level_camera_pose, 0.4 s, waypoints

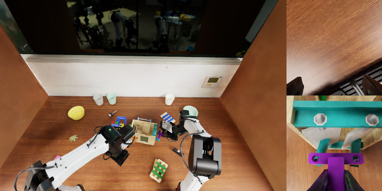R 154 785 395, -61 78 11, 17 -1 99, 16. L -114 723 228, 0 100 -2, 83 -1 -56, 64. Camera 886, 2 73 69, 100 -3 0
R539696349439578511517499599016 L472681307500600498583499444064

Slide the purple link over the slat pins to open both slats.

R540690351440579515518495598011
